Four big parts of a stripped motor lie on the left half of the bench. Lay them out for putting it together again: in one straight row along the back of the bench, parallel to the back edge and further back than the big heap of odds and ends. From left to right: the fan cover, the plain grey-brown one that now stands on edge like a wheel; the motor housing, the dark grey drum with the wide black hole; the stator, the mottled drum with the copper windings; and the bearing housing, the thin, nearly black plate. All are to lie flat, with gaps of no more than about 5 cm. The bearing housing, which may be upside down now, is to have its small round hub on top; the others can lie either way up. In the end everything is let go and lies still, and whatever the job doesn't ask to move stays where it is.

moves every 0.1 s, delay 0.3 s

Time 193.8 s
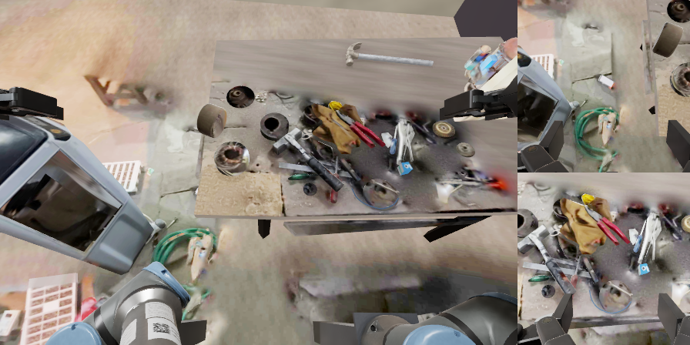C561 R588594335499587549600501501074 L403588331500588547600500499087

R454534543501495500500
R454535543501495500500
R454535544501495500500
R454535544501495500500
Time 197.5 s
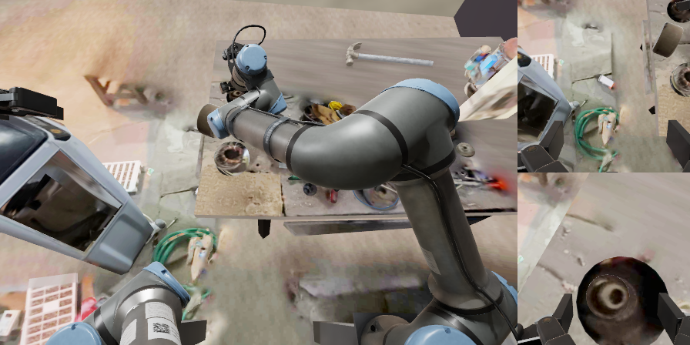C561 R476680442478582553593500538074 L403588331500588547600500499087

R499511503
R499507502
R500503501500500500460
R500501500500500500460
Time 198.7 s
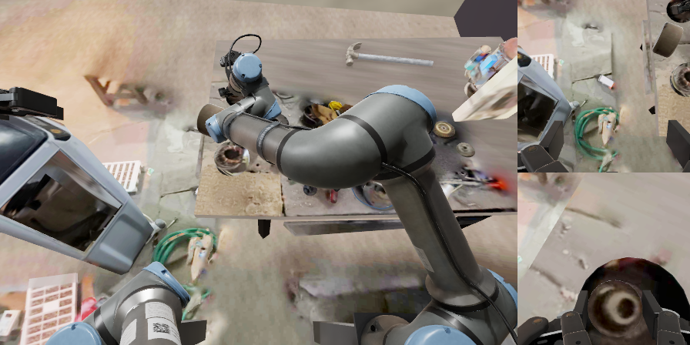C561 R474688444478582553593500538049 L403588331500588547600500499087

hold
R500494500
R501487500
R501471500
R500456501
R499456502
R499466502
R499480502
R500487502
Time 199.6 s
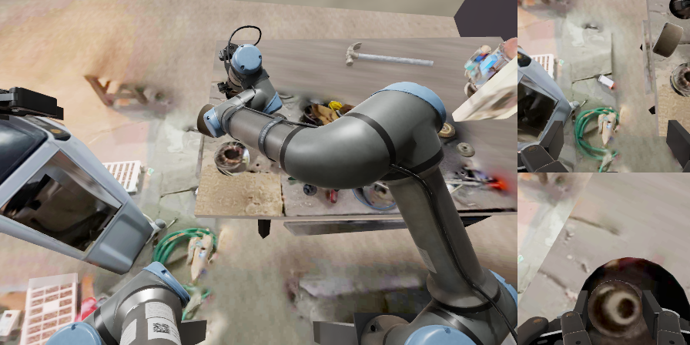C561 R474680444479583552593500538049 L403588331500588547600500499087

R500491502
R500492501
R500492501
R500494501
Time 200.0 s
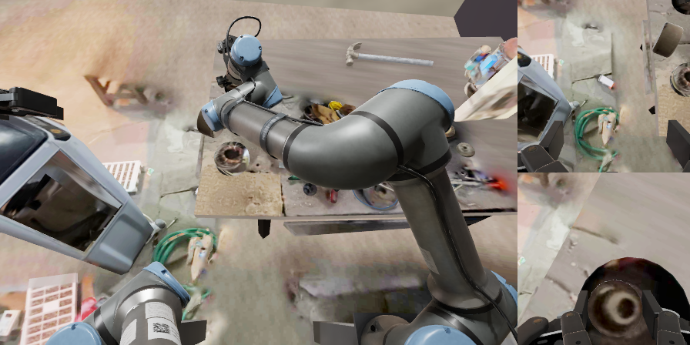C561 R474675444479583552593500538049 L403588331500588547600500499087

R500497501
R500498501
hold
hold
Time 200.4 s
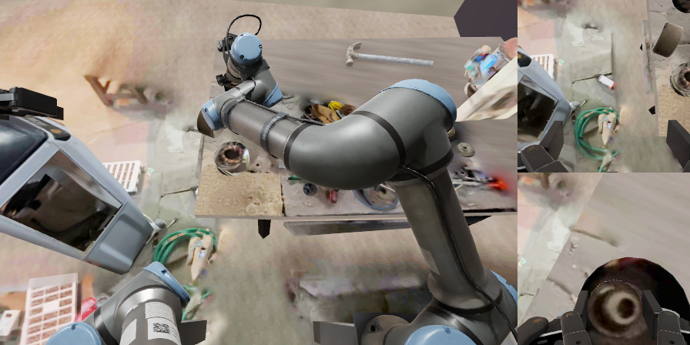C561 R474674444478582553593500538049 L403588331500588547600500499087

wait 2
R508500503
R516500507500501500490
R536501515500503500490
R550502520500504500490
R564501525500505500490
R566501526500505500490
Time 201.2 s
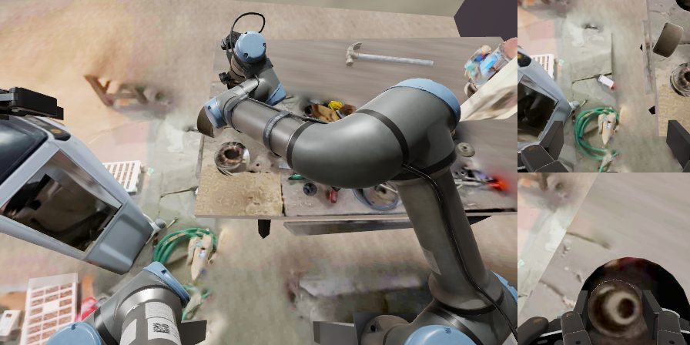C561 R478673446479582553593500537049 L403588331500588547600500499087

R567501527500505500490
R567502527500505500490
R566503527499505500490
R567506526499505499490
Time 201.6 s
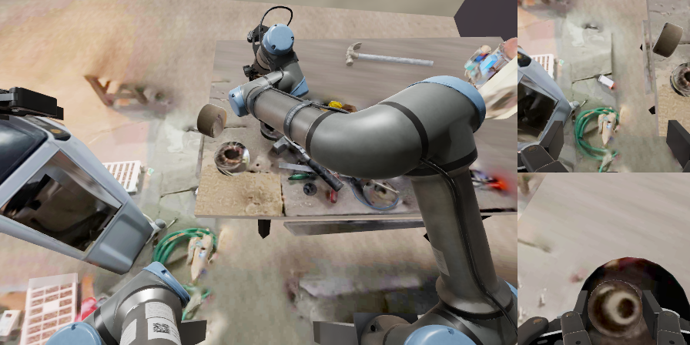C561 R500673455482582555595500531049 L403588331500588547600500499087

R567506526499505499490
R568507526499505500490
R567511527499505500490
R566515526499505500490
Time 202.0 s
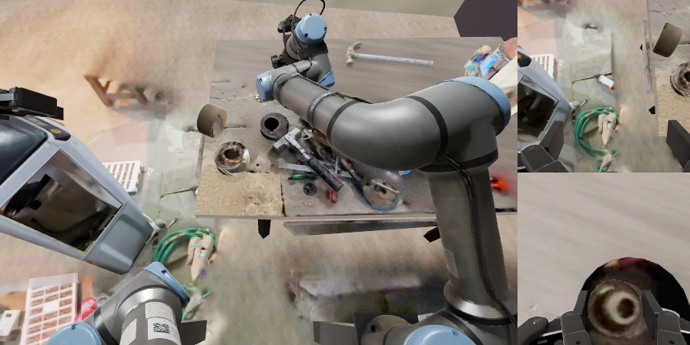C561 R525672465486581556597500525049 L403588331500588547600500499087

R559523523499505500490
R554528521499505500490
R539532515499503500490
R528531510
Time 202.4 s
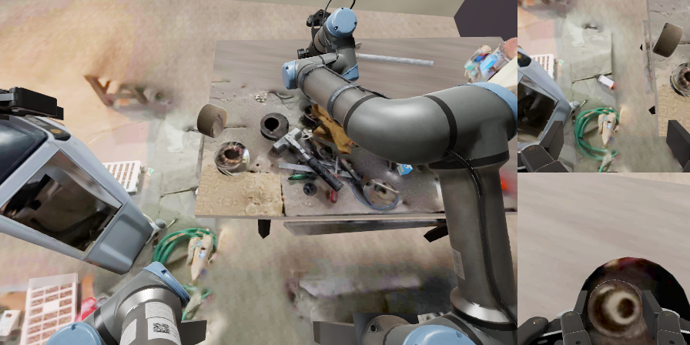C561 R550674475490581557598500518049 L403588331500588547600500499087

R512526504
R506521502
R500515500
R500512499
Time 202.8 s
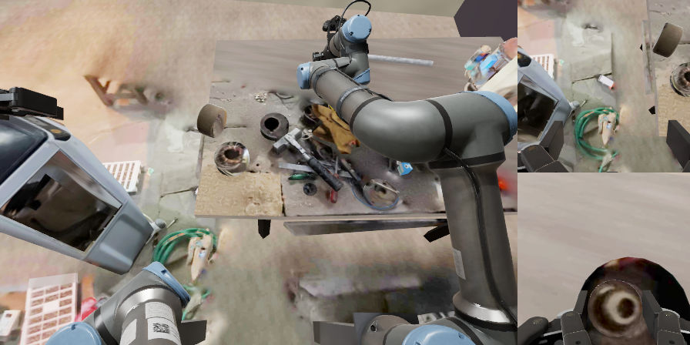C561 R564683480492582557599500515049 L403588331500588547600500499087

R500508499
R500507499
R500507499
R499507499
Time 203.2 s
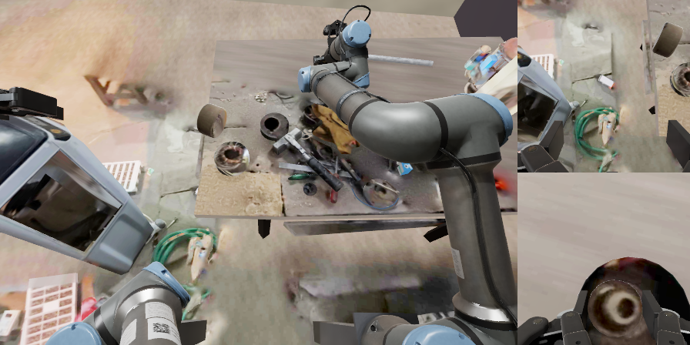C561 R564686481492581557599500515049 L403588331500588547600500499087

R499504499
R499502499
hold
hold
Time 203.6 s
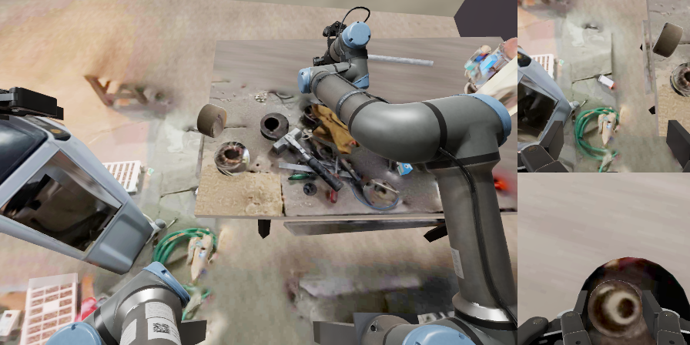C561 R564687481492582557599500515049 L403588331500588547600500499087

R500500500500501500521
R500500500500501500521
R500500500500500500521
R500500500500500500514
R500500500
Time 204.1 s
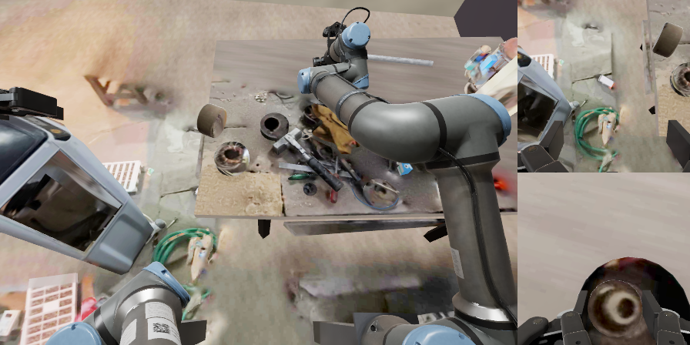C561 R564688480492582557599500514053 L403588331500588547600500499087

hold
hold
hold
hold
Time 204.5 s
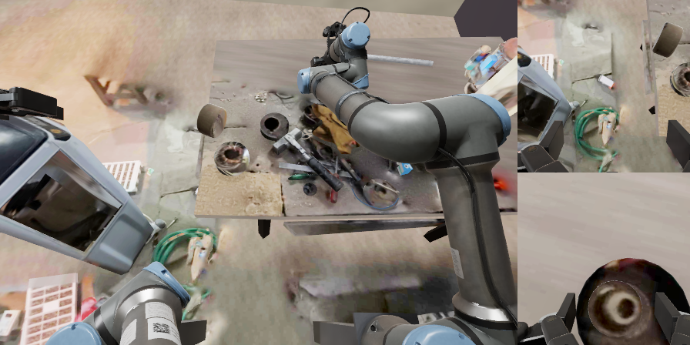C561 R564688480492582557599500514070 L403588331500588547600500499087

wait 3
R500494500
R500488500
R500474497
R500462495
R502460486
R503465479
R503475479
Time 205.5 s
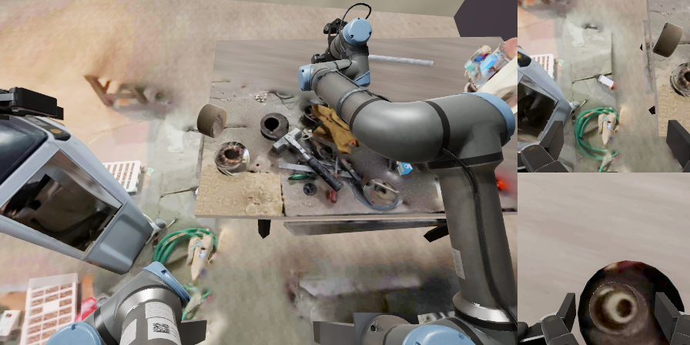C561 R565683480492582557599500514070 L403588331500588547600500499087

R502482484
R502492492
R501495496
R500497500
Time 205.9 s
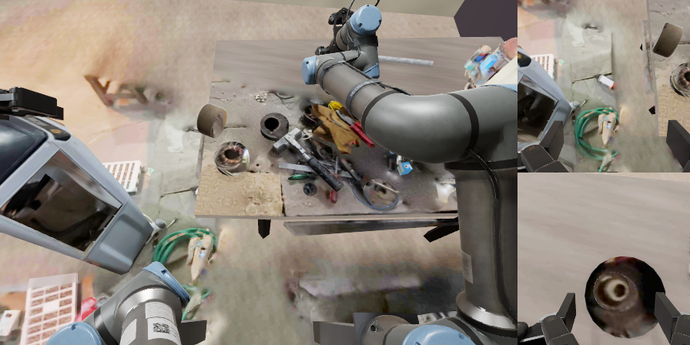C561 R565672473492582557599500514070 L403588331500588547600500499087

R500497500
R500497501
R500497501
R500498500
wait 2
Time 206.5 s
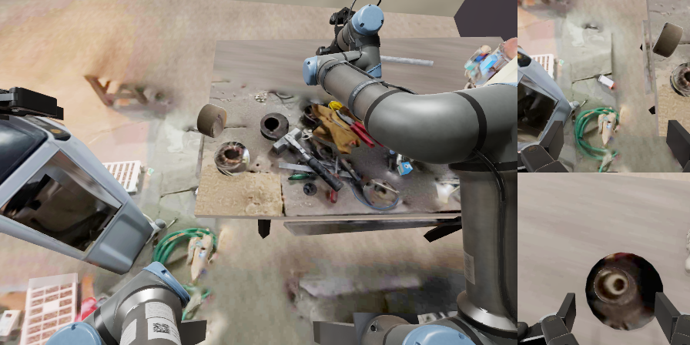C561 R566671472492582557599500514070 L403588331500588547600500499087

hold
hold
R505497493500500500518 L504506506499501500500
R510495485500500500518 L508511512
R523489467500499500517 L518525525497504501500
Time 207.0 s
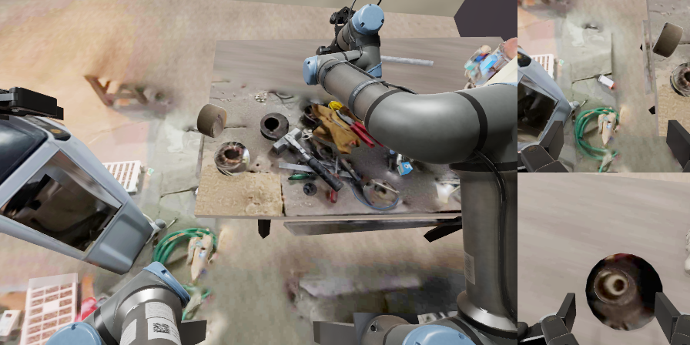C561 R566670472492582557599500514070 L403588331500588547600500499087

R531484455 L525534534496505501500
R539480445 L532543543495507501500
R539479443 L532544545495507500500
R541479441500500501500 L533545545495507501500
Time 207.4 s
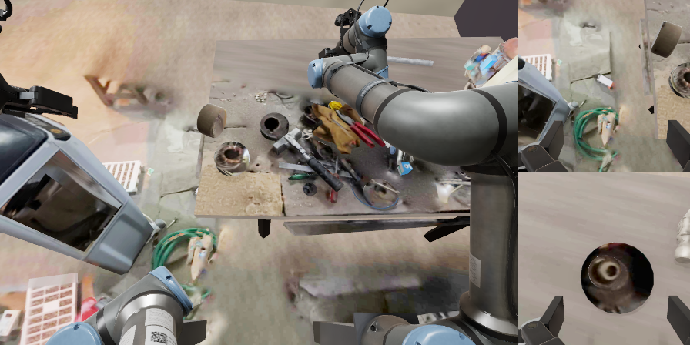C561 R570668464492582557599500515088 L408593337501589545600501496087

R541478440 L533545545494507501500
R541479440 L533545545495506501500
R541480440499499501500 L533545546495507501500
R540479441 L532544545495507501500
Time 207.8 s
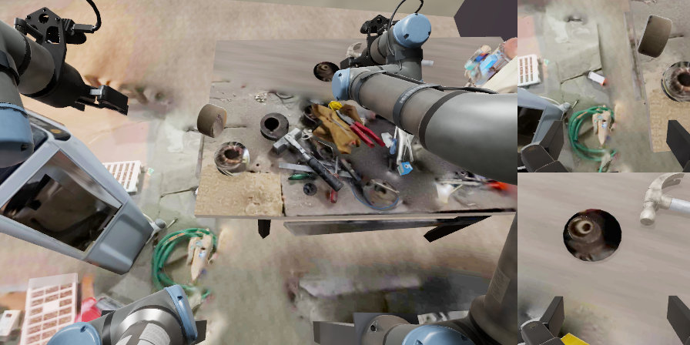C561 R584660443491582557599501515088 L419609353504592539599501487087

R541480440 L533544545495507501500
R539481442 L532543545495506501500
R538482445 L533543546495507501500
R528486459 L533543546495507501500
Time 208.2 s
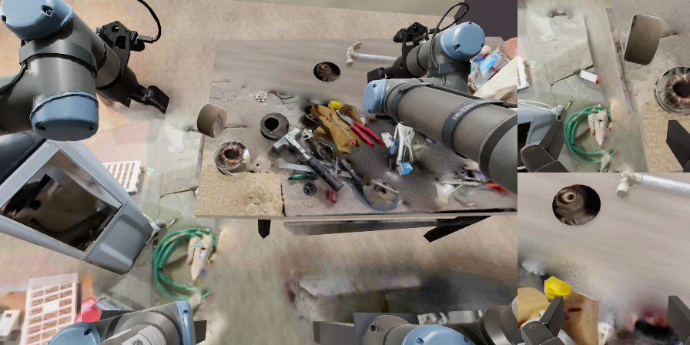C561 R599652421490582556599502516088 L432626370506594532598501478087

R520491470 L533544546495507501500
R509497487 L532543544495506501500
R504499494 L530541543495506501500
L523531532497505501500
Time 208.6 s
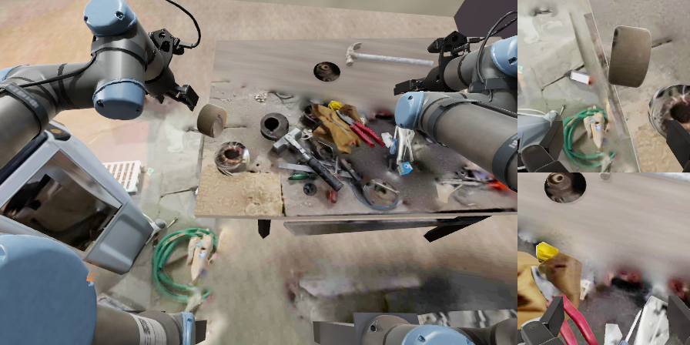C561 R611646403490582556599502516088 L444642386507596526595501470087

L516522523498504501500
L508510510
L504504505
hold
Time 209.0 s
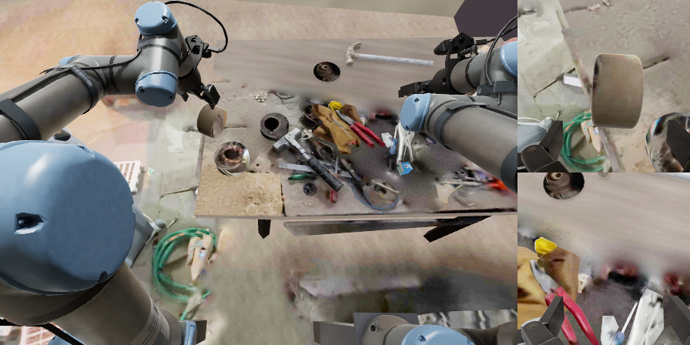C561 R613645400490582556599502516088 L454655400508598520593500463087

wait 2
L500505500
L501510500500502500500
L502523500500504500500
L503531500500505499500
L503535502499503499500
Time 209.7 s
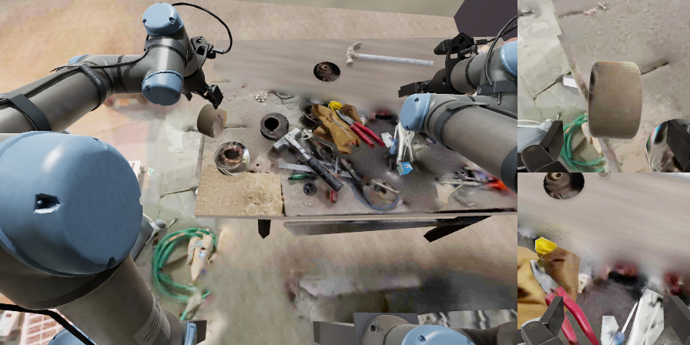C561 R612645400490582556599502516088 L455658402508598519593500462087

L503533504
L502529505
L502525505
L501518503
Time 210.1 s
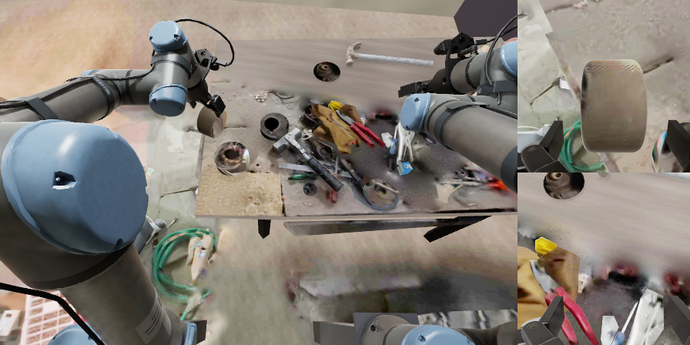C561 R612645400490582556599502516088 L456668402509598519591500458087

L501512502
L501505500500500500460
L501503500500500500460
L500501499500500500460
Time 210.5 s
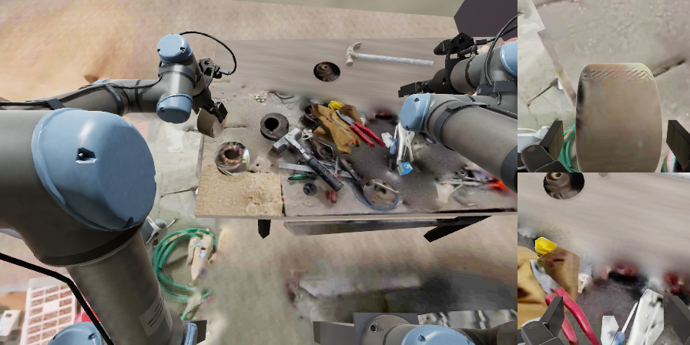C561 R612646400490582556599502516088 L457676404509598518591499458087

L500501500500500500460
L500501499500500500460
L500501499500500500460
L500501499500500500460
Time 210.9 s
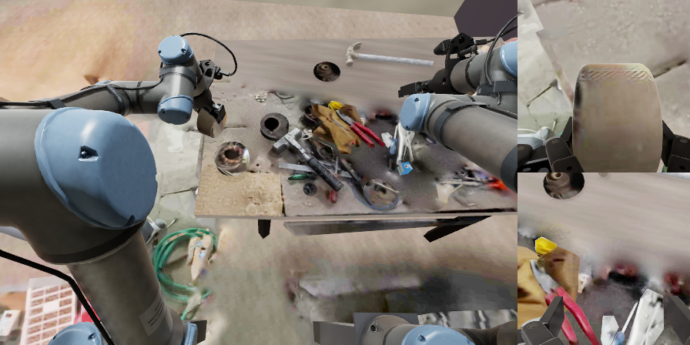C561 R612646400490582556599502516088 L457677404509598518591499458065

hold
hold
hold
hold
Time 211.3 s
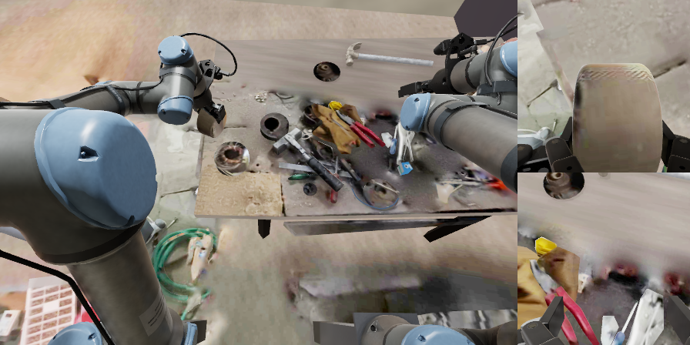C561 R612646400490582556599502516088 L457677404509598519591499458065

L500495499
L500490499
L500476500
L500466502
L500467502
L500476501
L500487501
L500493501
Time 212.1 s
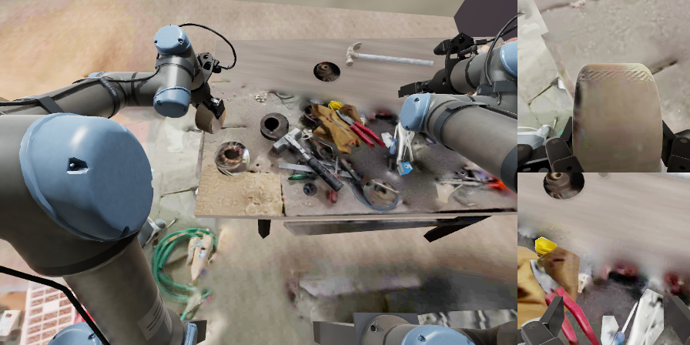C561 R612646400490582556599502516088 L457669403509598518591499458065

L500497502
L500497502
L500498501
hold
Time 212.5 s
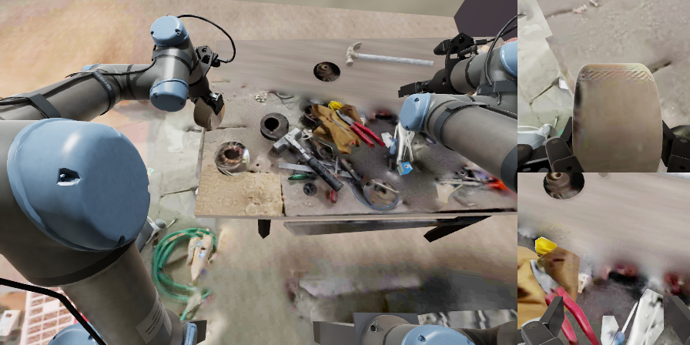C561 R612646400490582556599502516088 L457665403509598518591499458065

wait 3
L501499509500496498490
L503497518501493495490
L506496538502484489490
L509496550502478484490
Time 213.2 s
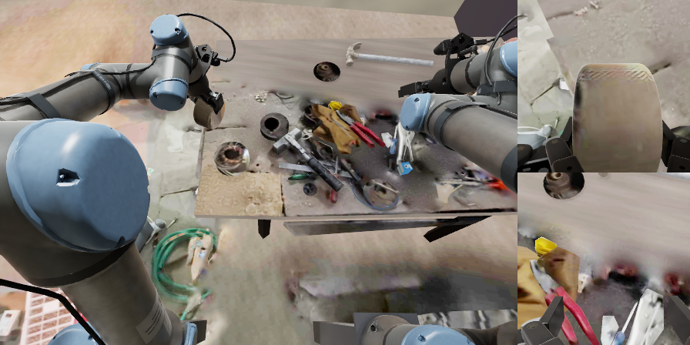C561 R612646400490582556599502516088 L457665404509598519591499458065

L510497560503471480490
L510498560503469479490
L510500560503468478490
L510500560503468478490
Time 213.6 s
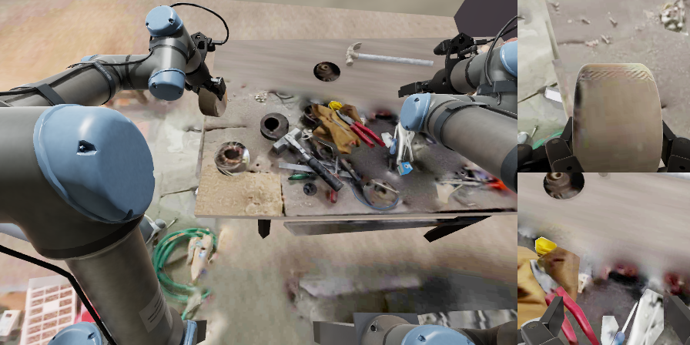C561 R612646400490582556599502516088 L460663418519595524597486478065

L510501560503469478490
L510501560503468478490
L509501560503468478490
L509500559503468477490
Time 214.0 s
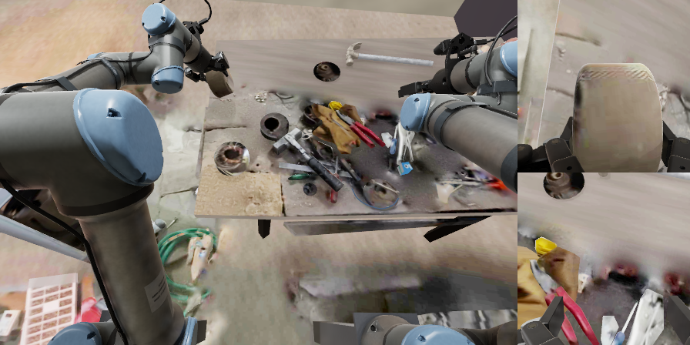C561 R612646400490582556599502516088 L464662439532587538590460515065

L510502558503470478490
L510504557503470479490
L508513549502475483490
L507522540502480486490
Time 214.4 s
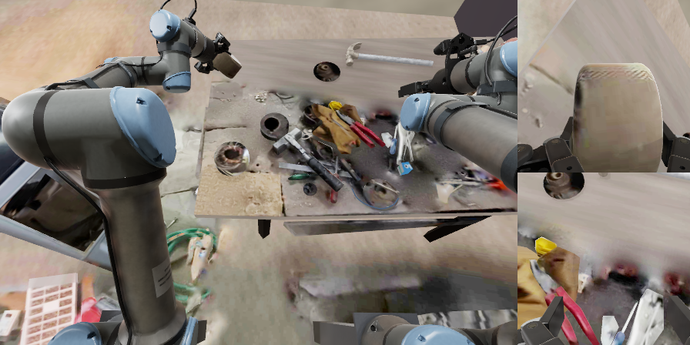C561 R612646400490582556599502516088 L467662461536575555562436545065

L504530527501488491490
L504531519501492494490
L501526509500497498490
L501521505
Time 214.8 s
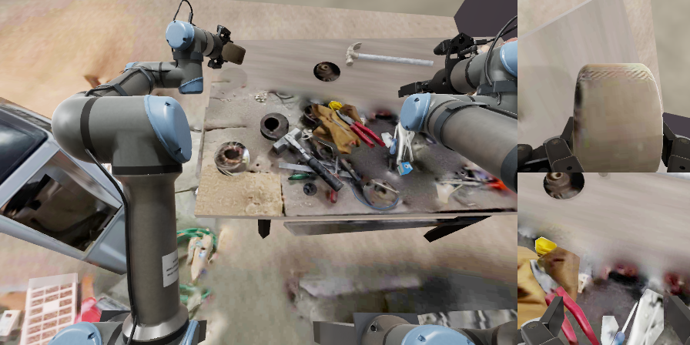C561 R612646400490582556599502516088 L470667478532566568532425558065

L500513501
L500510501
L500504500
L501504500
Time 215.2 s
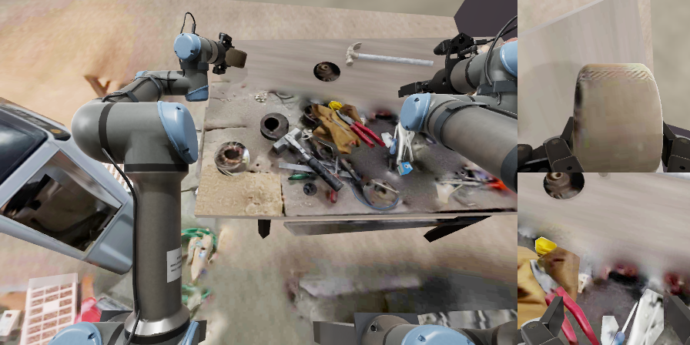C561 R612646400490582556599502516088 L471675482531565570526424559065

hold
hold
hold
hold
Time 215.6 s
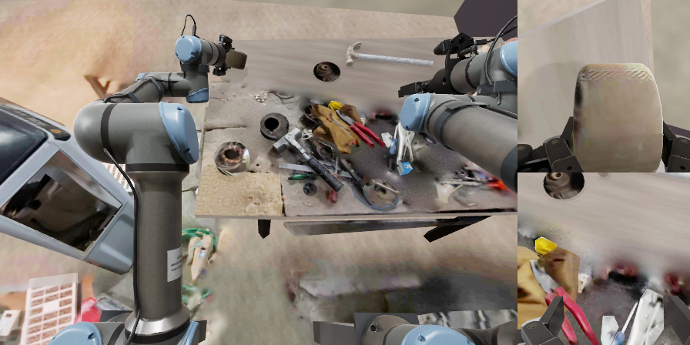C561 R612646400490582556599502516088 L471677482531564570526424559065

hold
L500501500500500500523
L500501500500500500522
L499505499501500500522
L499510499501500499516
L499515497
L498517497501499499500
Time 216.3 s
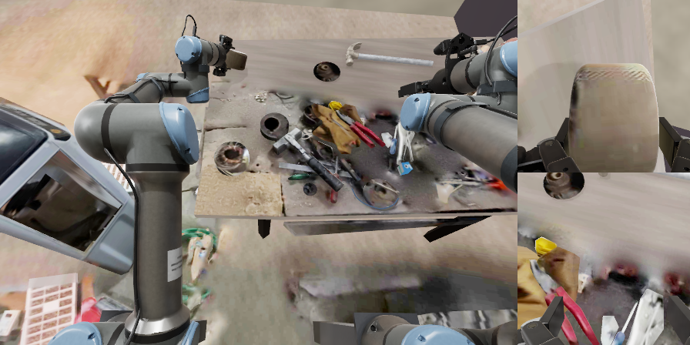C561 R612646400490582556599502516088 L471677482531564570527423559078

L497516493
L495515491502500499500
L494511487
L493504486
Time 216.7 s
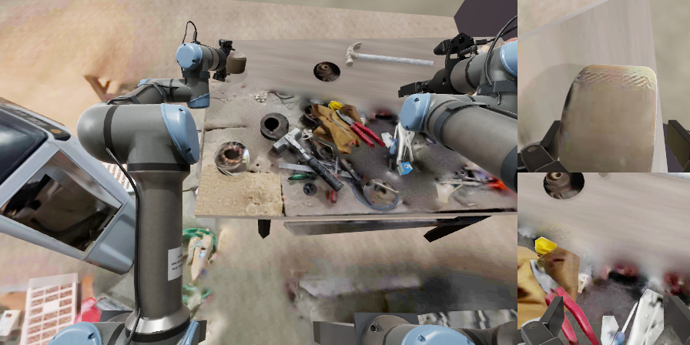C561 R612646400490582556599502516088 L471682481532563571526422557087

L492501483
L491498483
L493498486
L495498489
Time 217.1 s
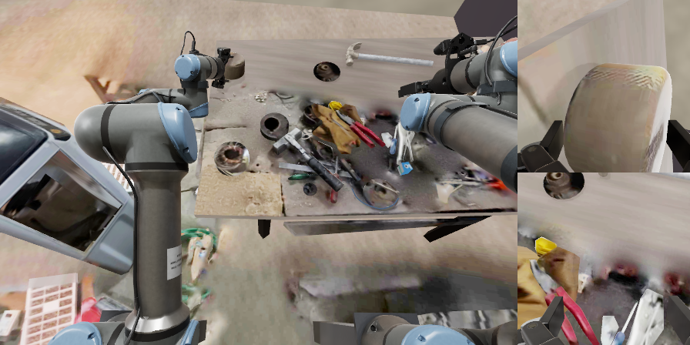C561 R612646400490582556599502516088 L469686477532562572525421557087

L497498494
L498498497
L499498500
L499498500
